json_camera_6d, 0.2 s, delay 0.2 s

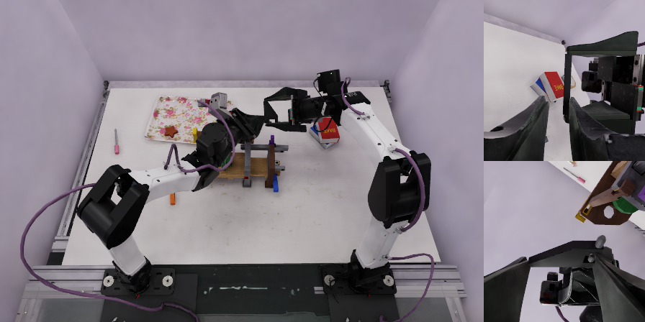R 82 -140 919, -75 2 66, 5 100 3, 62. L 46 -122 913, 52 -74 43, 59 -5 -81, 23. Camera 952, 0 -53 -85
{"right": {"position": [0.082, -0.140, 0.919], "rotation": [0.657, -0.050, 0.752, 0.045, 0.999, 0.027], "gripper": 0.062}, "left": {"position": [0.046, -0.122, 0.913], "rotation": [-0.619, -0.670, -0.411, 0.591, -0.051, -0.805], "gripper": 0.023}}

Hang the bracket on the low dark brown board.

{"right": {"position": [0.073, -0.129, 0.916], "rotation": [0.635, -0.040, 0.771, 0.068, 0.998, -0.004], "gripper": 0.021}, "left": {"position": [0.050, -0.129, 0.907], "rotation": [-0.626, -0.663, -0.411, 0.577, -0.039, -0.816], "gripper": 0.023}}
